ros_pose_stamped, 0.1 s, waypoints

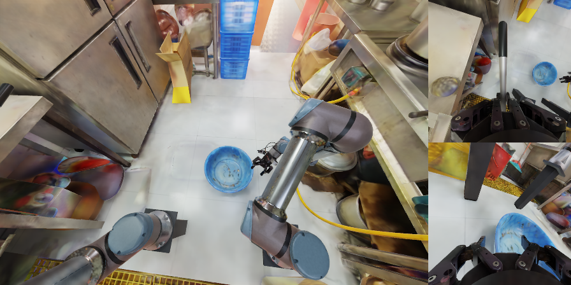R 405 -250 197, -55 56 -63, 30 83 47, 88. L 187 628 945, 0 0 -100, 31 -95 0, 18. Camera 57 -10 1208, 49 8 -87, 10 -99 -4
right_pose: {position: {x: 0.4054, y: -0.2503, z: 0.1968}, orientation: {x: -0.065, y: -0.899, z: -0.286, w: 0.325}}
right_gripper: {position: 0.0876}
left_pose: {position: {x: 0.1868, y: 0.6276, z: 0.9445}, orientation: {x: 0.988, y: 0.155, z: 0.001, w: 0.001}}
left_gripper: {position: 0.0179}

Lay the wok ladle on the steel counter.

right_pose: {position: {x: 0.4057, y: -0.2508, z: 0.1968}, orientation: {x: -0.065, y: -0.899, z: -0.286, w: 0.324}}
left_pose: {position: {x: 0.1797, y: 0.6353, z: 0.9515}, orientation: {x: 0.988, y: 0.156, z: 0.000, w: 0.001}}
left_gripper: {position: 0.0008}
